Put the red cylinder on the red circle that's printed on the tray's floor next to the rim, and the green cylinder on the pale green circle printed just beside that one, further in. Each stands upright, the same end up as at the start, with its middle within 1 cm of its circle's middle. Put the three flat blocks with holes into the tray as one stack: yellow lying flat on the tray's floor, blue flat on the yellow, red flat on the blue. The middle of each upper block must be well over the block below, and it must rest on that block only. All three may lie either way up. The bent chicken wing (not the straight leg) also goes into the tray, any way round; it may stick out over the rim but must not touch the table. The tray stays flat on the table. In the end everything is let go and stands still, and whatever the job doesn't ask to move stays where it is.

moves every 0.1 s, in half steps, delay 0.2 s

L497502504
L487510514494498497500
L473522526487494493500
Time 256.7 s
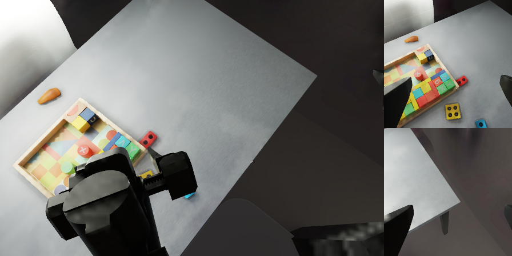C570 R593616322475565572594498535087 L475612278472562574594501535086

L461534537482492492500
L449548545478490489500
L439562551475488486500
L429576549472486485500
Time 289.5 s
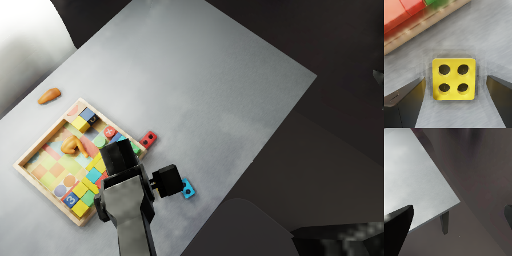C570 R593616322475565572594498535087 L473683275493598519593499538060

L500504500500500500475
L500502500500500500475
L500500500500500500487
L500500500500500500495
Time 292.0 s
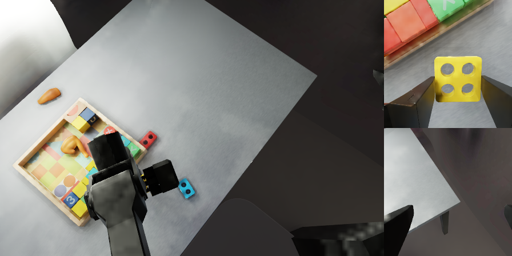C570 R593616322475565572594498535087 L467673278493598519591499542041

L386494533500464500500
L378498526500462500500
L378502517500462500500
L386506506500466500500
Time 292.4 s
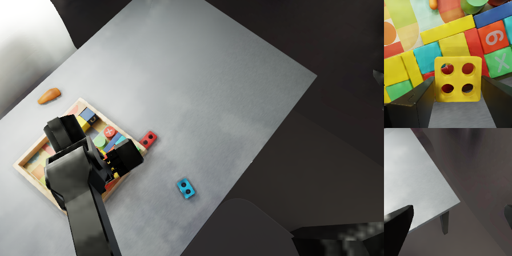C570 R593616322475565572594498535087 L445672285489598516578499563041

L402508498500470500500
L424510493500476500500
L455508497500486500500
L481504499
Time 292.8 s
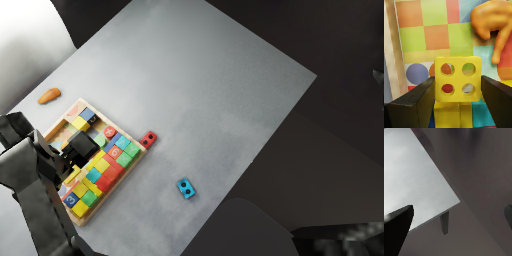C570 R593616322475565572594498535087 L425674285485598513563499578041

hold
hold
hold
hold
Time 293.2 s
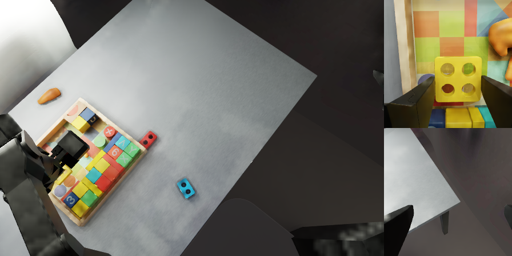C570 R593616322475565572594498535087 L423675285485598513561499579041

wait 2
L500512500
L502524499
L501530497
L499528498
L500526500
L500516500
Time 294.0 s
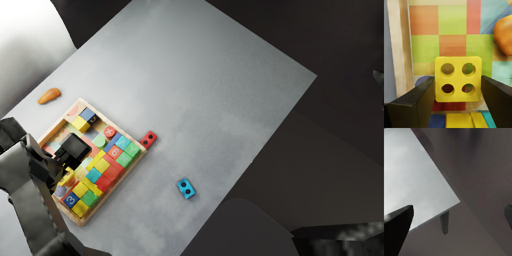C570 R593616322475565572594498535087 L423680285485598513561499579041

L500510500
L499508498
L502506499500500500514
L501504497499500498513
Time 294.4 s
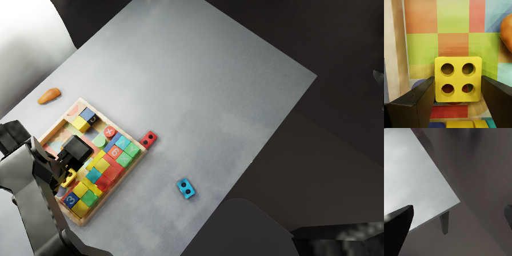C570 R593616322475565572594498535087 L423682285485598513561499579041

L499500498500500500509
hold
hold
hold
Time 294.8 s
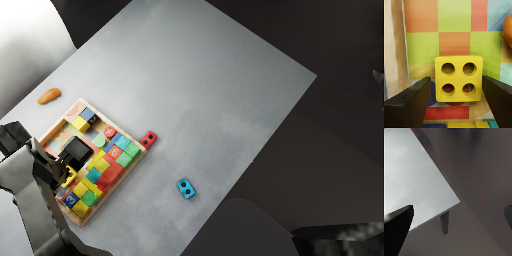C570 R593616322475565572594498535087 L423683285485598513561499579053

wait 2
L501494502
L500486500
L500476500500500500491
L500470500500500500491
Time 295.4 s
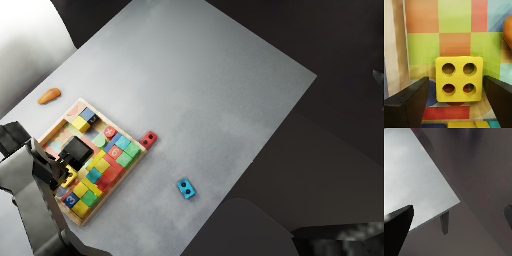C570 R593616322475565572594498535087 L423681285485598513561499579053

L500470500
L502470499
L500470500
L500482500
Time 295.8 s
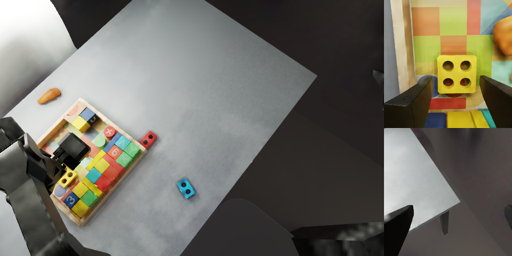C570 R593616322475565572594498535087 L423676285485598513561499579043

L500494500
hold
hold
hold
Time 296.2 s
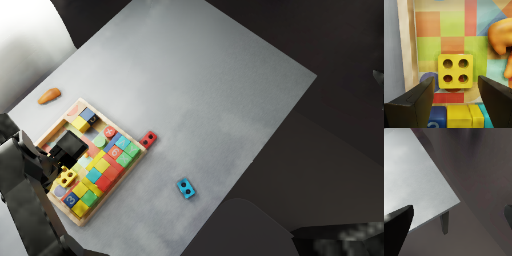C570 R593616322475565572594498535087 L423673285485598513561499579043

hold
L509500504
L533498512499502498500
L566498522499506498500
L598496527502510499500
L624498525500512500500
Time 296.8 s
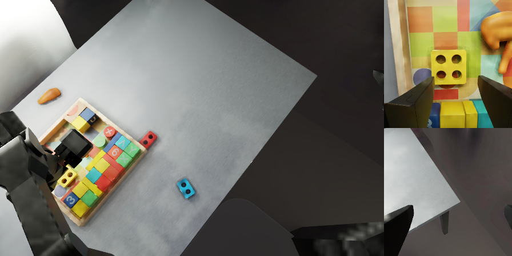C570 R593616322475565572594498535087 L429673287486598513563499578043

L643500517500514500500
L655502506500516500500
L659508488500516500500
L653512473500516500500
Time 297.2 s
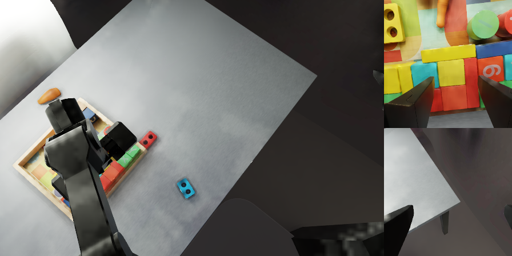C570 R593616322475565572594498535087 L457673291487598514570499571043

L645514461500516500500
L628518450502514499500
L608518447502514499500
L583516451500510500500
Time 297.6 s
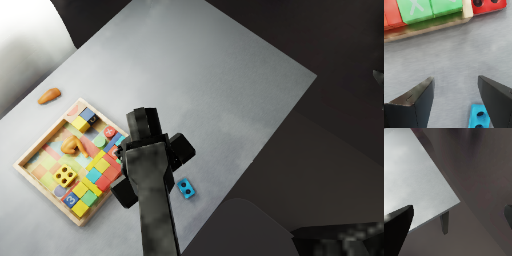C570 R593616322475565572594498535087 L486675284489598516578499563043

L558514460501508502500
L533508476
L512504489
hold
